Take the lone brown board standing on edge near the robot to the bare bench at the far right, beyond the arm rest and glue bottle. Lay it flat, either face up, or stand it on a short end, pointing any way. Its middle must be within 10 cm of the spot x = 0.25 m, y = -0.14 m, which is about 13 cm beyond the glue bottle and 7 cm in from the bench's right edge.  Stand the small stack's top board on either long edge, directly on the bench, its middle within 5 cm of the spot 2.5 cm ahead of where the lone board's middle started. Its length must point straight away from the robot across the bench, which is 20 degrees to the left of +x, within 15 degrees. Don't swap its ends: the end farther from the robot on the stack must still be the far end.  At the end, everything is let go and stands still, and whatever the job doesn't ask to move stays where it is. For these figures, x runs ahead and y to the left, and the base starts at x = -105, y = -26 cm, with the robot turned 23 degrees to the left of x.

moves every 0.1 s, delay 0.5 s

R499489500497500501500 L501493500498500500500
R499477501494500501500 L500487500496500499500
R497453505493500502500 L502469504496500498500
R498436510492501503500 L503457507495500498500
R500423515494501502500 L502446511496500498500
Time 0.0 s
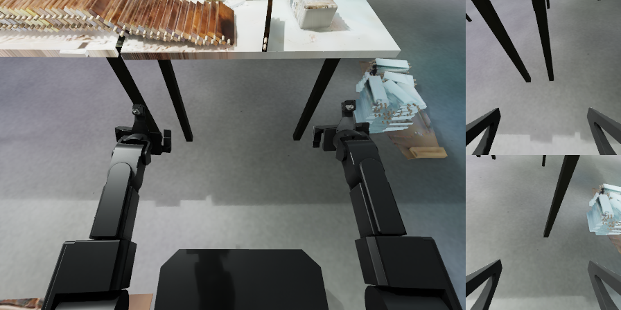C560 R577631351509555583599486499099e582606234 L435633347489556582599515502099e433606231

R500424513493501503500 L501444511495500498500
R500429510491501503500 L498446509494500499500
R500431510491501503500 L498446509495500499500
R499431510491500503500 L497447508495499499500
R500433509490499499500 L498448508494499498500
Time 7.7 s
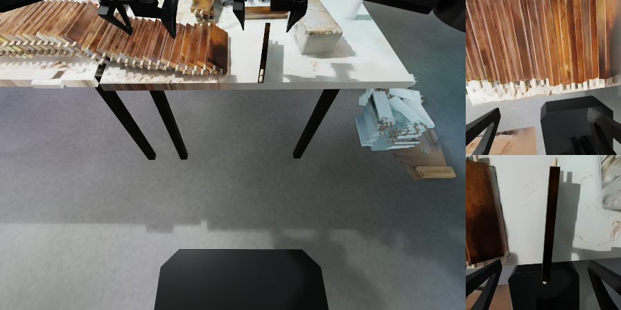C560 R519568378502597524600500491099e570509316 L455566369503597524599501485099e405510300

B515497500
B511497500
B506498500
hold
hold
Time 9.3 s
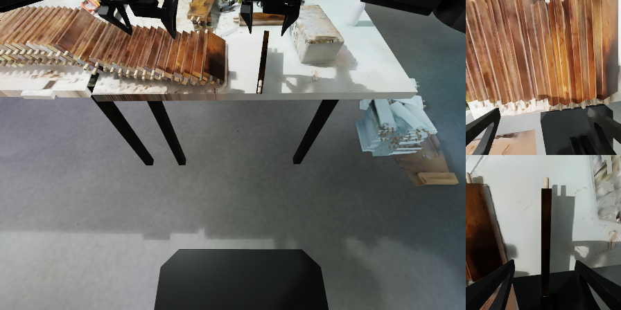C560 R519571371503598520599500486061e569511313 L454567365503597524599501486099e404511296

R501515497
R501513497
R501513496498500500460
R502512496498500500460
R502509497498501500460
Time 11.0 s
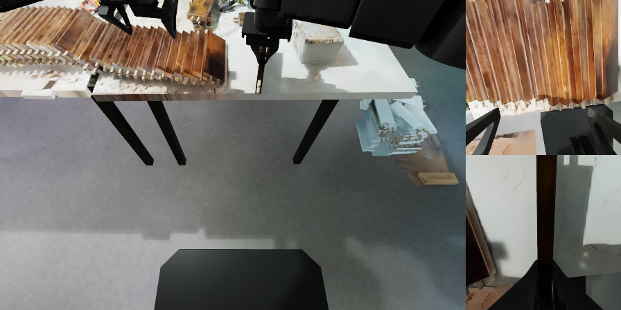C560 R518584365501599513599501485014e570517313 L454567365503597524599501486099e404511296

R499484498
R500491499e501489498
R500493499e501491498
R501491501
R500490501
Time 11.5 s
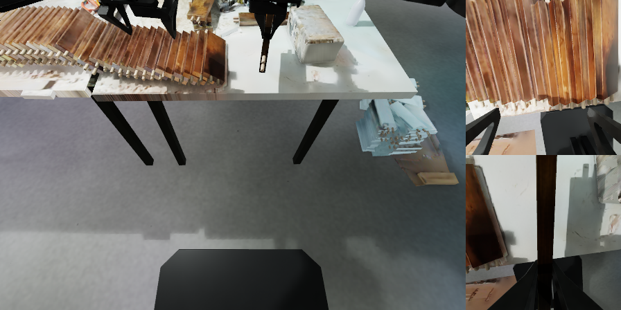C560 R519568366502599513599500484014e570507312 L454567365503597524599501486099e404511296

R499491501
R500492502
R500496501
hold
hold
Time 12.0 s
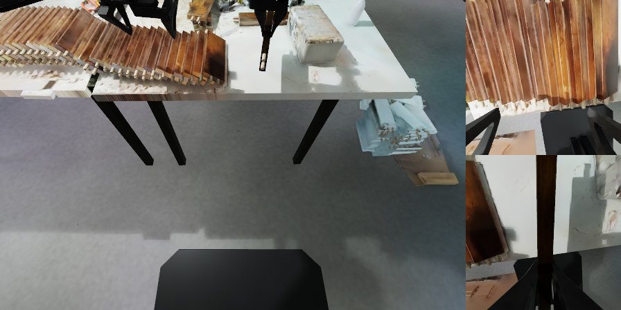C560 R518567365502599511599500484014e570504312 L454567365503597524599501486099e404511296

hold
B505497500
B510496500
B515495500
B518494500
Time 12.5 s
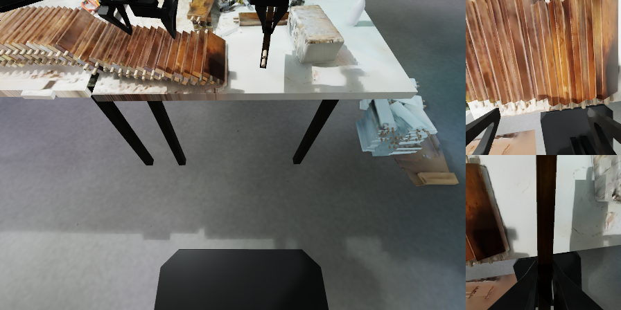C560 R518565365502599513599500485014e570503312 L454567365503597524599501486099e404511296

B520493500
B520493500
B520493500
B520493500
B519493500
B519494500
B519494499
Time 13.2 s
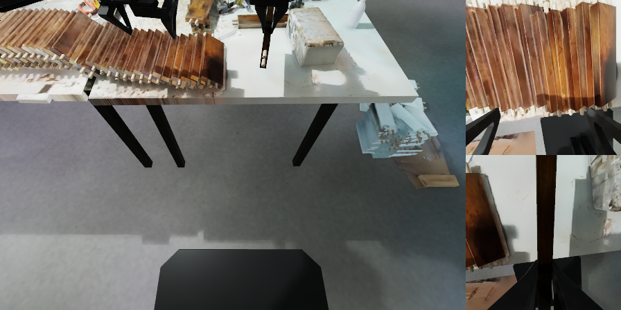C560 R521566366502599513599500484014e572505312 L457569367503597523599501485099e406513298

B519494500
B519494500
B520493500
B520493500
B520493500
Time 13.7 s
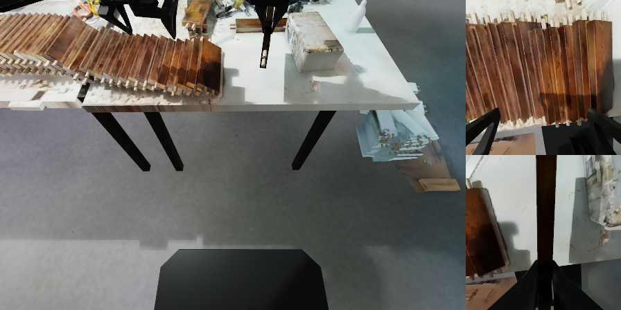C560 R518565367502599513599500484014e569503313 L454567368503597524599501485099e403511299

B520493500
B519493500
B519494500
B519494500
B519494500
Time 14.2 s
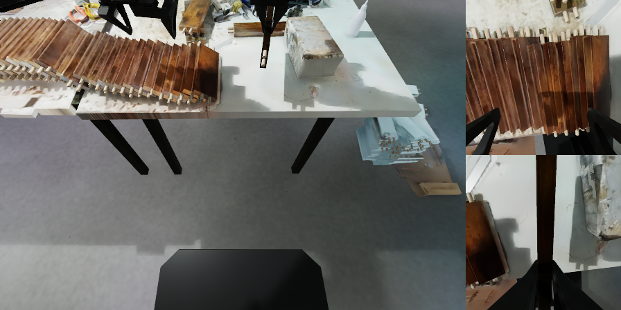C561 R521568363502599513599500486014e573506310 L457570362502597524599501487099e407514293

B520494500
B520493500
B520493500
B520493500
B519493500
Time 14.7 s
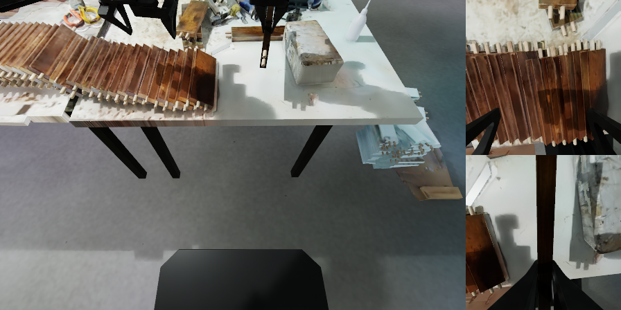C560 R516569371502599513599500485014e568507317 L452572371503597524599501486099e402516301

B519493500
B519494500
B519494500
B520494500
B520494500
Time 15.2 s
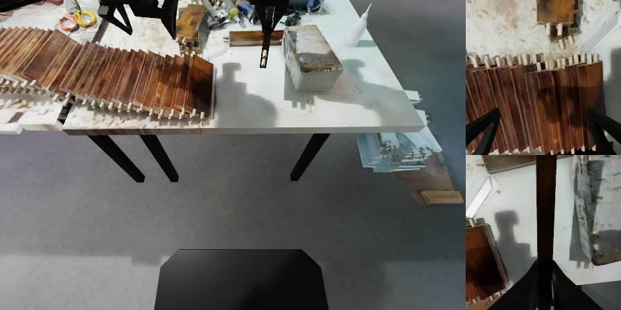C560 R518564369502599513599500486014e570502316 L454567369503597524599501487099e404510299

B520493500
B520493500
B519493500
B519493500
B519493500
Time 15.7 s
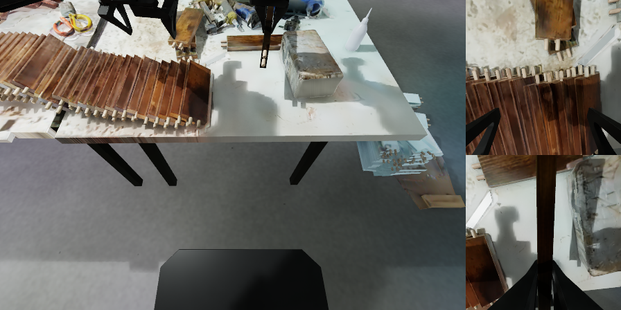C560 R517563368502599513599500485014e568501314 L453566368503597524599501486099e402509299

B519494500
B520494500
B520494500
B520493500
B520493500
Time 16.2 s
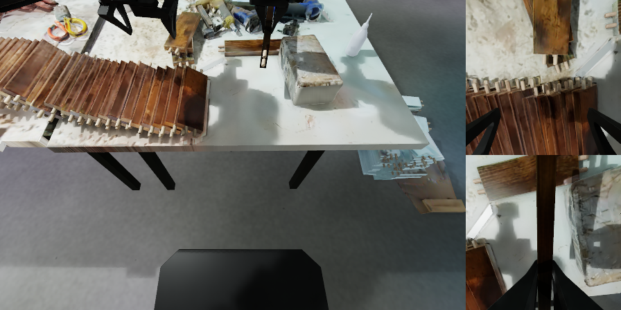C560 R521565363502599513599500485014e572503310 L456567364503597524599501486099e406511295

B519493500
B519493500
B519494500
B519494500
B519494500
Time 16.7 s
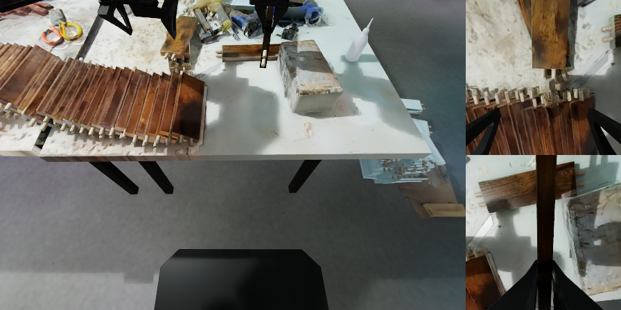C560 R522564369502599513599500484014e573502315 L458566370503597523599501485099e407510301

B520493500
B520493500
B520493500
B520493500
B519494500
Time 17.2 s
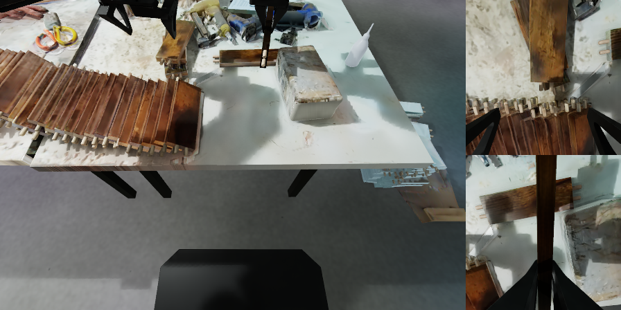C560 R520566369502599513599500485014e572504315 L456568369503597524599501486099e406512300

B519494500
B519494500
B519493500
B520493500
B520493500
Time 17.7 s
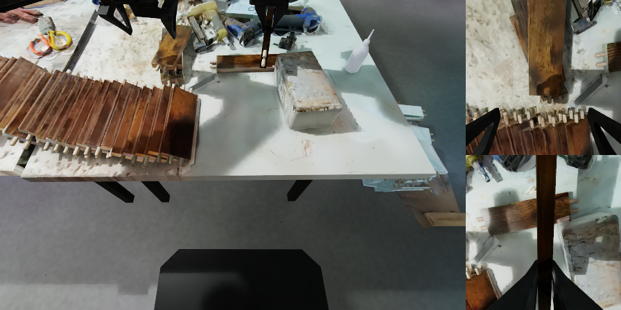C560 R523568366502599513599500485014e575506313 L459570367503597524599501485099e408514298

B520493500
B520494500
B515495500
B510496500
B505498500
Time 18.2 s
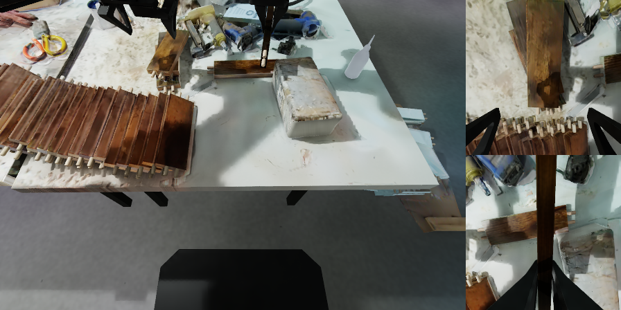C560 R522565364502599513599500485014e574503310 L458568364503597524599501486099e408512295

hold
hold
hold
R506498505501503502490 L499503499499501500500
R512495509502506505490 L499506498
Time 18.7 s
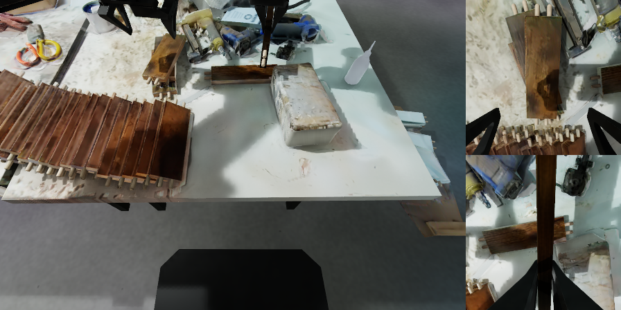C560 R517565364502599513599500485014e569503310 L453567364503597524599501486099e403511295

R521492515502510509490 L499510497498500500491
R527492519502512511490 L499514496497500500491
R519498512500509507490 L499511497497500500494e502494501
R519503510499509507490 L498517495497501500493e503495501
R520503513500511510490 L493516496498501503493
R518503511500509509490 L497505499
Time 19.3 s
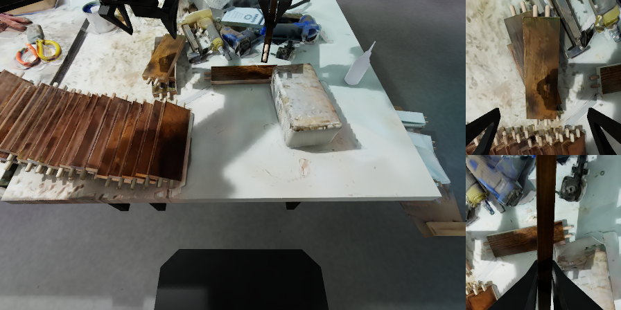C560 R521565371499599517598505481014e573507313 L455571369503597523599501484097e404515300

R525503513500510509490 L498508499499500501495
R524503514501510510490 L497514498498500501495
R521504511500508509490 L497515498
R527506511500507510490 L497516498
R528507512501506512490 L498519497e503503502
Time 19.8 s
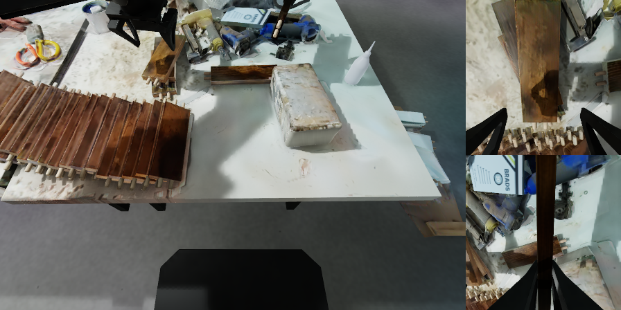C560 R531559379488596524592520466014e582509312 L455577367503598519598500483083e404514300

R530508512501506511490 L498521496497500500500e503503502
R534510512502506511490 L497517497
R532509511503503512490 L499513500
R533511510502503512490 L501513499
R537515510502503511490 L502515497
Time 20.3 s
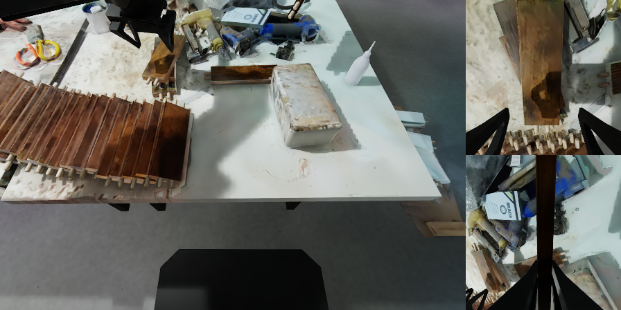C560 R542554386477592533583536457014e590513309 L454579367503598520598500483078e405515300

R536517510503502512490 L502516497
R536519509503502512490 L503514497
R535528507502503510490 L502513498
R531535506502502509490 L503512498
R526539504501501509490 L503512498
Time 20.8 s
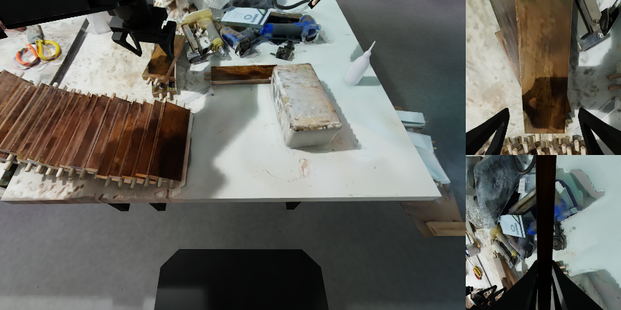C560 R557553393463583542573554458014e601519304 L453583367503598519599500483078e405515300

R519546501499502507490 L504511497
R513548499498502504490 L504511497
R506549497498501503490 L504511498
R502546497498501503490e496529498 L504510498
R499540496497500503490e495526498 L504510497
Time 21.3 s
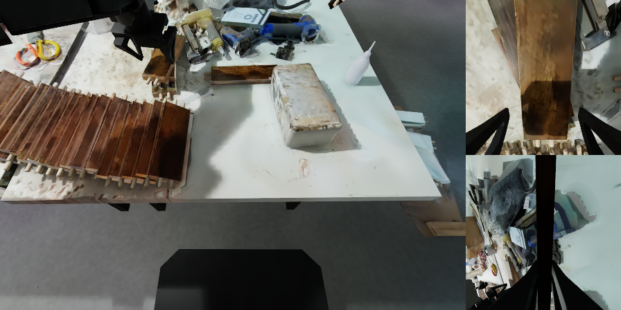C560 R572559398450571550563569465014e609527299 L453586367503598518599500483078e405517301

R494535496497500502490 L504510497
R492529496 L504510497
R494524497 L504510497
R496519497 L504509497
R496519497 L504509497
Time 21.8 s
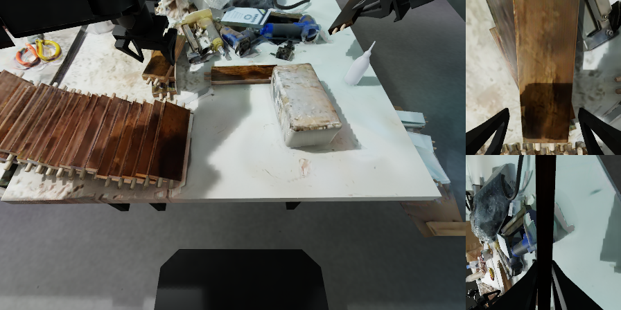C560 R579576399448567552559573465014e610537297 L453587367503598518599500483078e405517301

R495519497 L503508498
R495521496 L501504500
R495522496 L500502501
R495521496 L500502500
R495521497 L500502500
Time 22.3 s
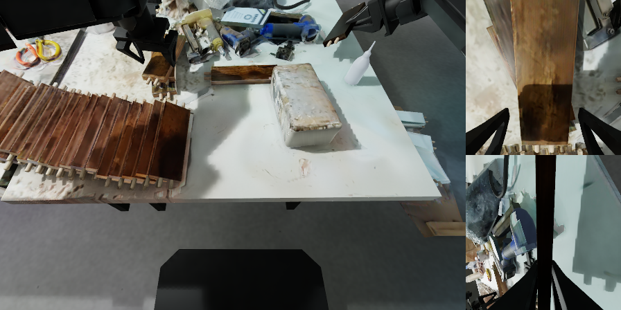C560 R578582399447567552558573464014e608541297 L453588366503598518599500483078e405518301

R495518496 L500502499
R496515496
R496512497
R496511497
R496511497
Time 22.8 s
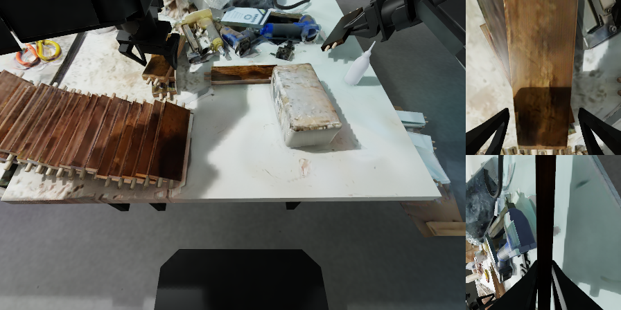C560 R578586399447567552558573464014e608543297 L454590366503598517599500483078e406519301

R496510497
R497506498
R499502500
hold
hold
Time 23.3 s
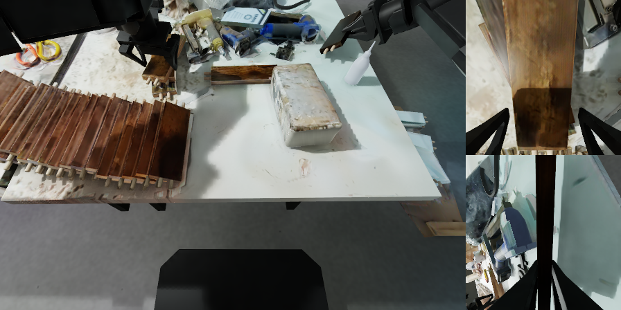C560 R577588398447568551558573464014e607544297 L454590366503598517598500483078e406519301

hold
hold
R500500500501500500537 L500502500
R500500500501500500537 L499504500
R499500499500499501530 L500503500
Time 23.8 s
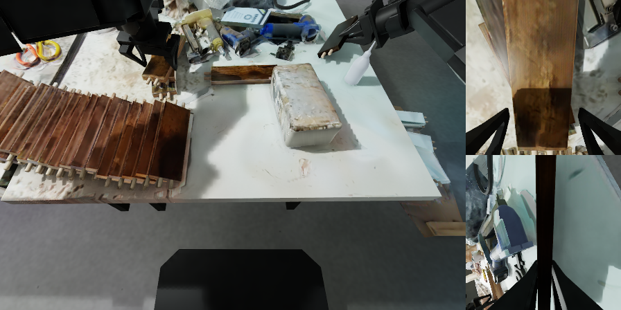C560 R577590398447568550558573463014e607545297 L454590366503598517598500483078e406519301

R500501499500500500510
L500500501500500500460
L500500501500500500460
L500500501500500500460
L500499501500500500460
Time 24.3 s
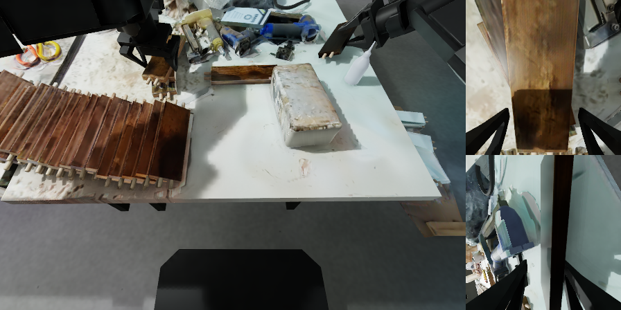C560 R577590398447568551558573463044e607545297 L454591366503598517598500483078e406519301

L500500501500500500460
L500500501500500500460
R506499496
R512498493
R519495490 L500495500
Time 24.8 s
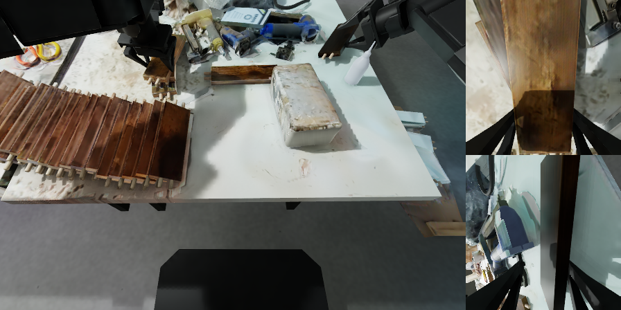C560 R577590398447568551558573463049e607545297 L454591366503598517598500482059e406520301

R520493489 L500491500
R513478493 L500482500
R508466497 L500475500
R502455502 L500470503
R501446507503499501500 L500469504
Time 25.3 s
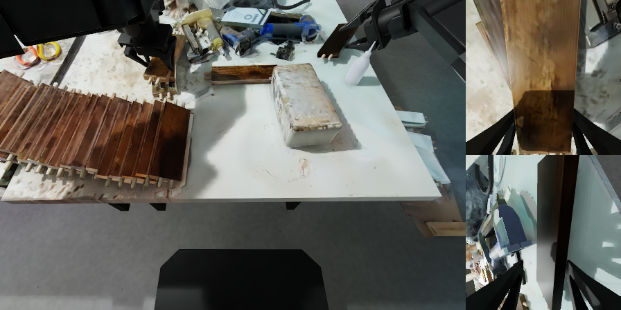C560 R579590397447568551558573464049e609545296 L454591366503598517598500482059e406519301

R501445507503499501500 L500473502
R502465505 L500481500
R498468501501498500500 L500479499
R494467497e500489502 L500477498
R492455498501497499500e500485503 L501472498502500498490
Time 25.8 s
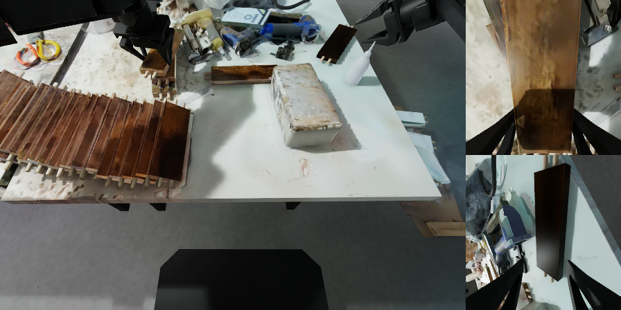C560 R585581393447569549558572461049e614542292 L454585366502599515598501482059e406516301

R493462501503497500500 L499478500502499498490
R485470497503495501500 L499479497502499497490
R476478489500493501500 L500478494501498496490e492483492
R469475486499491501500 L502473493502499495490e491480490
R479479492501494501500 L498476499504500498490
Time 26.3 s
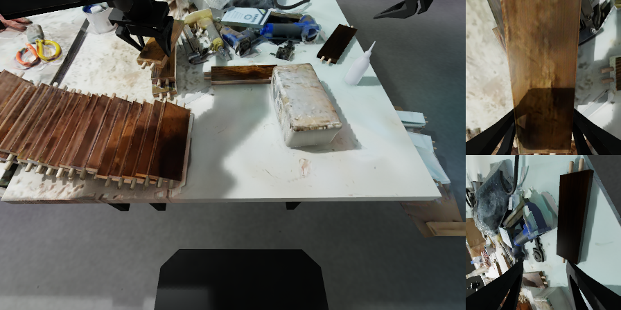C560 R583566393445569547558572461049e615535293 L455579365502599515598501482059e406513301

R478484492501494501500 L500483492502499496490
R471491485499492501500 L504485485500498493490
R464492481499490501500 L508481482501499492490
R474495487499492501500 L505485489501500494490
R474498487499492501500 L506488488501500494490
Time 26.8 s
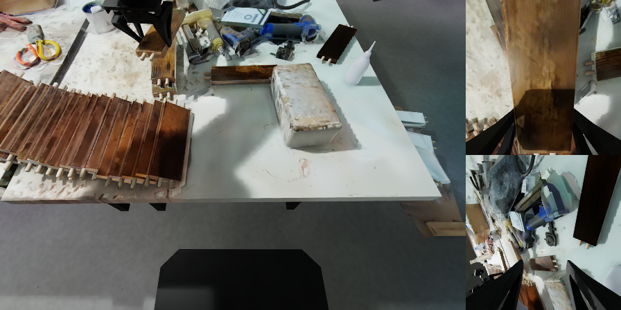C560 R575556389440569541560573466049e615532294 L457572363506599515598496483059e405508299

R469501484497492501500 L508490484501498492490
R461501480497489501500 L510490479500499491490
R470503486498492501500 L505494484500500494490e489501491
R472504486497492501505 L505497485500499494490
R470504482496491501505 L506495482499498493490
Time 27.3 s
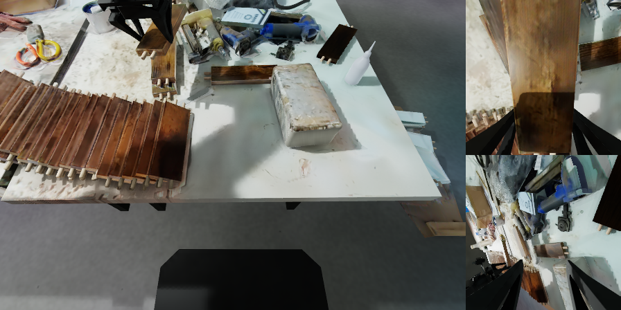C560 R564551383434567534561574472049e615532294 L461568358514598514598488485059e401507297

R462503480497490501500 L508493479500499492490
R470503485498492500500 L505495485500500494490
R472503485498492500500 L505496484500500494490
R470503482497492501500 L507495483500498492490
R462502478496489502500 L509494478500499491490e488523491
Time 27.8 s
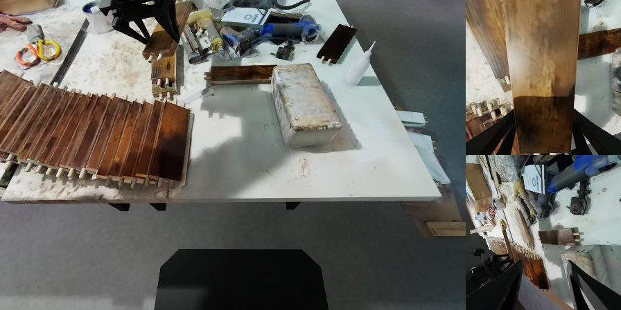C560 R552550376429566524562575477052e613533295 L466565351525596515596476488059e398508294

R471503484497492501500 L505495484500500495490e491521494
R473503486498493500500 L506496484500499494490
R471503483497491501500 L508493484500498493490
R463503479496489501500 L511492478500500491490
R472504484497492501500 L505495485500500494490e493521493
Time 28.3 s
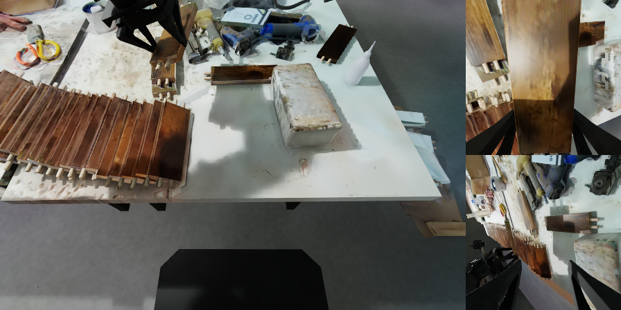C560 R538549368425565513563576482053e610534298 L471563344536592514593465490059e395512292

R473503484498493501505 L503495485500499494490e494526493
R472502482497492501505 L508494483500498492490
R463501478497489501500 L513493477500500491490
R472502484498492500500 L508493485501501495490
R476502486498493500500 L506495488501501496490e501522498
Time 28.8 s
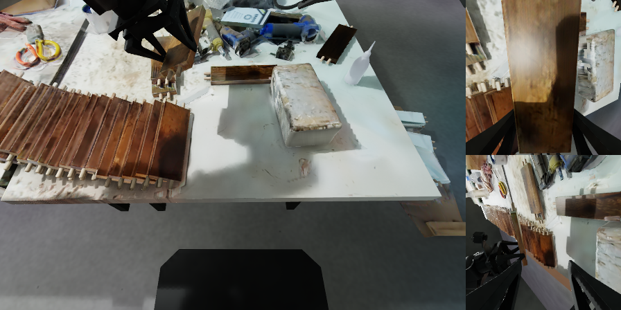C560 R524548361423564500563577488053e604535301 L477562336545588513589455492059e393521291

R478501486497494501500 L506495489501500496490e503525498
R475501485497493501500 L512496485500501493490
R477501486498493500500 L510495486500502495490
R482503489498495500500 L506493491502501497490
R489502493499497500500e492504503 L504496494
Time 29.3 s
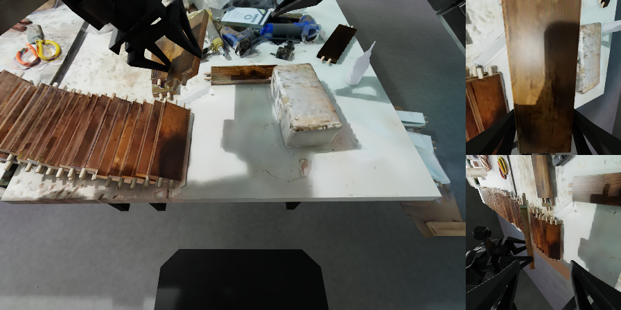C560 R512548354422562490563578493057e598536305 L479561330553584514585447496059e391531289

R491501493499497500500 L505497493501501498490e504511500
R491502494499497500500 L504497493e504513500
R490500495 L506497492500501497490
R490500495500497500500 L505496492501502497490
R490500495500497500500 L504495495
